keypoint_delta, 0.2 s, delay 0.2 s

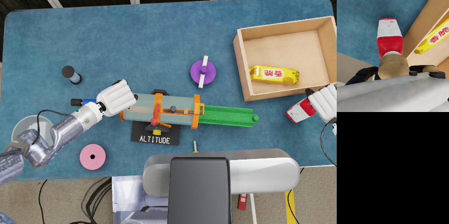R 492 918 195, 21 95 21, -59 -4 80, 54, tips -32 68 151, -33 135 148, -39 82 102, -49 85 83, -67 89 77. L -148 899 193, 0 100 1, 91 0 42, 22, tips 38 82 140, 43 120 138, 48 81 97, 58 84 76, 74 85 68. Camera 1124, 0 99 17, 100 0 0

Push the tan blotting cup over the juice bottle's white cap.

R500517494489499499506505477t500499500i500500500 L500500500489500495512500505t500500500i500500500
